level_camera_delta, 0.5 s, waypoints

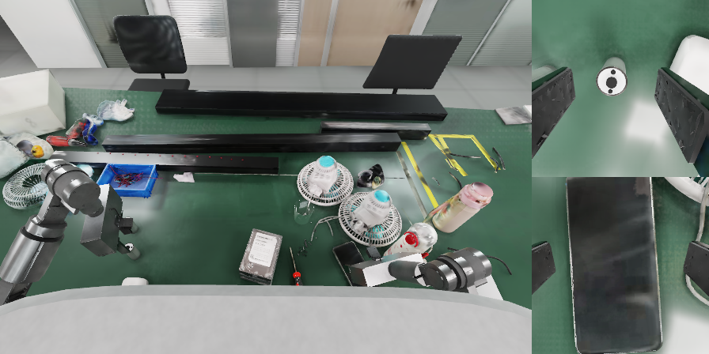R 308 783 289, -11 91 41, 97 0 25, 94. L -414 716 333, 1 100 1, 24 0 -97, 56. Base. Head 0 52. Camera 835, 1 77 63, 100 -1 0

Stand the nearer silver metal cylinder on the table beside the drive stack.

R501502499500500500499 L485520500499499501501 B500500500 E500500
